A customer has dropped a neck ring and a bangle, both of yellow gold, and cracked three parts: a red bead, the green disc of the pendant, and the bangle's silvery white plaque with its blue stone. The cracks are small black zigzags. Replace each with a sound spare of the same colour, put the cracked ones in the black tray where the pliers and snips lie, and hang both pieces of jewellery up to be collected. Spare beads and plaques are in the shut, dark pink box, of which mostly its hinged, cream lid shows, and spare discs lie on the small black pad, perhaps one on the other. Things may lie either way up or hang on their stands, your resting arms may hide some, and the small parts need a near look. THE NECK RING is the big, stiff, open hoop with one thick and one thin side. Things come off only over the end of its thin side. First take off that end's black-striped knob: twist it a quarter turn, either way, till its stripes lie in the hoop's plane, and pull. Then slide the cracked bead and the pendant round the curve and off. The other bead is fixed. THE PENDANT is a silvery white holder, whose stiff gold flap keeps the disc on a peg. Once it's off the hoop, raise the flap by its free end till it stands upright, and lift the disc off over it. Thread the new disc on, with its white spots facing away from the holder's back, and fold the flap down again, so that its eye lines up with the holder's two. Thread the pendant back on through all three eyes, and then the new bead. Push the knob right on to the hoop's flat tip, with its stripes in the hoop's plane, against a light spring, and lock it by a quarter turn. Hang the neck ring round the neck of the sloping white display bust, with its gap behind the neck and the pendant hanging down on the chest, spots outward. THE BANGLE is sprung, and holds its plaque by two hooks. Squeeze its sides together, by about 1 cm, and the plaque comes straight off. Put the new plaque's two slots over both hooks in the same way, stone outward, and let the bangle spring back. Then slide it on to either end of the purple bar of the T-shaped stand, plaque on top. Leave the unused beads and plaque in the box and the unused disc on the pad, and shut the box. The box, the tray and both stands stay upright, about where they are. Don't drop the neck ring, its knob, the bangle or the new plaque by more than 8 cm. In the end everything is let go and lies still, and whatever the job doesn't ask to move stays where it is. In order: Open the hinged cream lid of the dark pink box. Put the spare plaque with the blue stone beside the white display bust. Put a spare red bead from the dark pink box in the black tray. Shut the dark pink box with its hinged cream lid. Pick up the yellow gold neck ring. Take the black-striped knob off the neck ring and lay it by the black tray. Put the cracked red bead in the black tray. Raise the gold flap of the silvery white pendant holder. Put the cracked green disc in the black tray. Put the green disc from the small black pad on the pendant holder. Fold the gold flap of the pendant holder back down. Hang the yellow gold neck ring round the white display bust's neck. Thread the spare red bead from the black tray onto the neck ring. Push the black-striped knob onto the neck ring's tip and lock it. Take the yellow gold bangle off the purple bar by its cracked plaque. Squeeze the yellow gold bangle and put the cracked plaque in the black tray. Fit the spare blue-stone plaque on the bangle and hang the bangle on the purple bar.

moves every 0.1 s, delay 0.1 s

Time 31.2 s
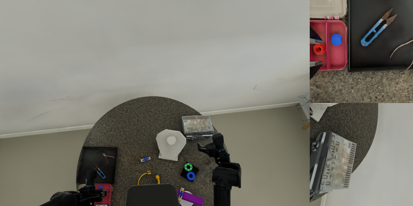C561 R577804361475558578595500530107e573771238 L429828290517596522599483497029e370721239

L496491490491500500500
L495494493492500500500
L496496499496500500500
L496497499497500501500
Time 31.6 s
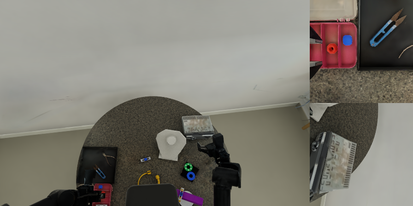C561 R577804361475558578595500530107e573771238 L428825286518598511598482499029e369717240

L497498497495500501500
L497498497495500500500
L498497498496500500500
L497497497496500500500
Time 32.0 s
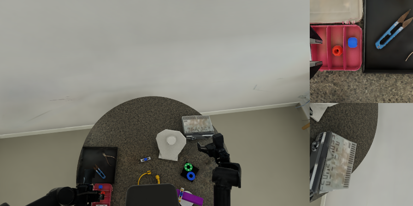C561 R577804361475558578595500530107e573771238 L427824283517598504598483500029e369717241

L498497498496500500500
L498498500
L500499503
L500499502
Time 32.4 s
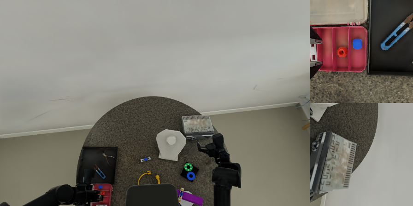C561 R577804361475558578595500530107e573771238 L427824282517598500598483501029e369718241

L500499502
L500499502
L499499502
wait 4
L502503508506500500500
L505505516512500500500
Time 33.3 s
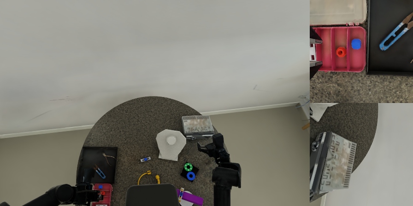C561 R577804361475558578595500530107e573771238 L426824284517598502598483500029e369718241

L505504507508500500500
L505505503506500500500
L504506507508500500500
L506507506507500499500
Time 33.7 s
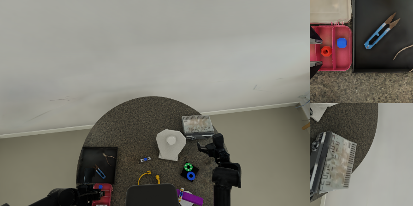C561 R577804361475558578595500530107e573771238 L427825289516597516599484498029e369718240

L504505501504501499500
L503506499
L501507498
L502508498
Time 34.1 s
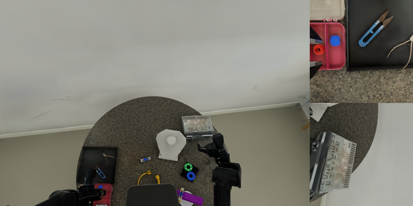C561 R577804361475558578595500530107e573771238 L428827291517596521598483496029e369719239

L501507500501500500500
L502508500
L502507499
L502504498
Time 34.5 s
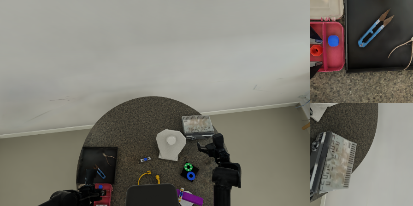C561 R577804361475558578595500530107e573771238 L428830291517596522599483496029e370722239

hold
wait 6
L500490499
L500480499
L497483493495500500500
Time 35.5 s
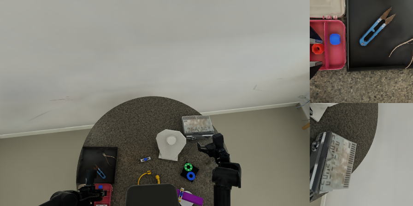C561 R577804361475558578595500530107e573771238 L429828291518596522598483496029e370721239

L495492489491500500500
L495496491491500501500
L496497498496500501500
L498497499497500500500
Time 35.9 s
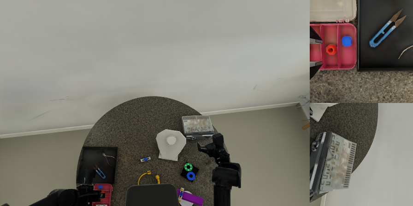C561 R577804361475558578595500530107e573771238 L428825286517598511598483498029e369717240

L497497496496500500500
L496497497495500501500
L496498496495500501500
L498498497496499500500
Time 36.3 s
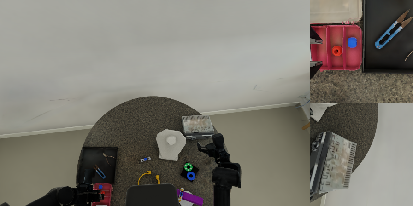C561 R577804361475558578595500530107e573771238 L427824284517598504598483499029e369717241

L498498496496500500500
L498498499
L499499502
L500499502
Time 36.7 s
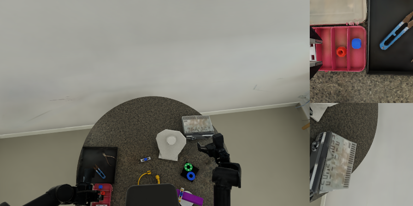C561 R577804361475558578595500530107e573771238 L427824282517598500598483500029e369718241

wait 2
L502502509506499500500
L504506516512499500500
L504504507508500500500
L504505502506501500500
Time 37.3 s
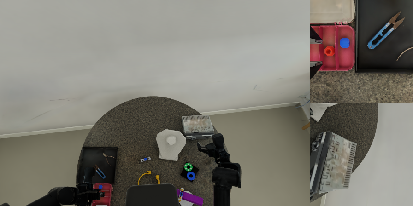C561 R577804361475558578595500530107e573771238 L427825287517598510599483499029e369718241

L503506507508501500500
L504506505507500499500
L503504501504500499500
L502505498
